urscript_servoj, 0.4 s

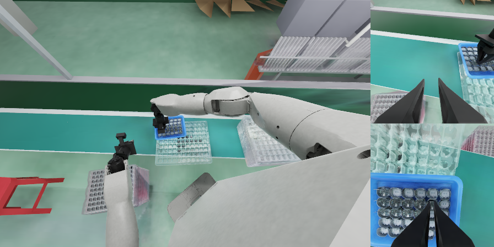R joints -48 -23 79 54 22 34 70, 568 -92 67, -30 16 -94, 46 89 0, 8. L joints 1 19 -20 -90 8 34 15, 592 118 144, 65 -39 -65, -52 -86 0, 29. Torso joints -158. Base. Head -38 63. Camera 185 10 900, 35 -27 -89, -62 -78 -1
servoj([-0.8458, -0.3987, 1.3713, 0.9343, 0.3877, 0.5851, 1.2275]) # right
rq_move(233) # right
servoj([0.0189, 0.3283, -0.3452, -1.5733, 0.1434, 0.5967, 0.2594]) # left
rq_move(174) # left
set_torso([-0.158])
set_base([0.000, 0.000, 0.0000])
set_head([-0.6604, 1.1013])

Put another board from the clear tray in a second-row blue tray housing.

servoj([-0.8444, -0.3946, 1.3737, 0.9267, 0.3919, 0.5974, 1.2251]) # right
rq_move(190) # right
rq_move(170) # left
set_base([0.000, 0.000, -0.0006])
set_head([-0.6604, 1.1029])
